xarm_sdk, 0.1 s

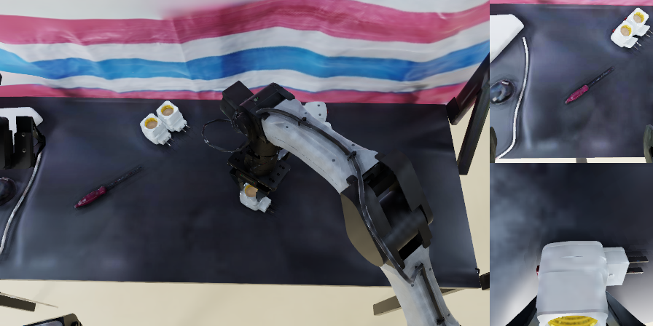R 300 2 44, -26 16 -95, -53 -85 0, 37. L 278 356 310, 47 -1 -88, 0 -100 1, 98. Camera 1 -8 877, 39 3 -92, 2 -100 -2
right.set_servo_cartesian([300.1, 1.9, 44.2, 179.8, 18.0, -32.2])
right.set_gripper_position(318)
left.set_servo_cartesian([277.8, 356.3, 310.4, 179.3, -27.8, 0.5])
left.set_gripper_position(850)

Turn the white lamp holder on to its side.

right.set_servo_cartesian([299.7, 2.2, 50.9, 180.2, 15.4, -32.0])
right.set_gripper_position(0)
